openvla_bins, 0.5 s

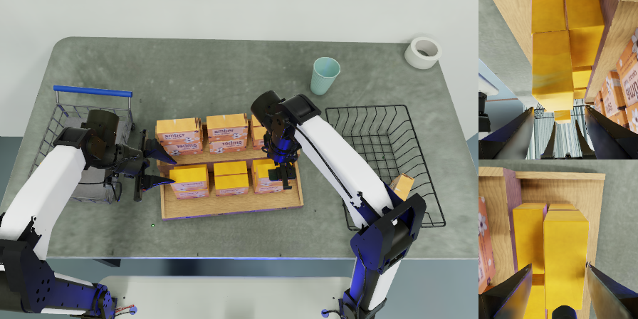R 88 18 799, -2 42 91, 10 90 -41, 45. L -160 29 772, 74 24 63, -2 -92 39, 45. Camera 883, 3 -43 -90

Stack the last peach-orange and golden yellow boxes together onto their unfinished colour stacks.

158 124 115 140 135 98 149 96 130 128 154 142 194 151
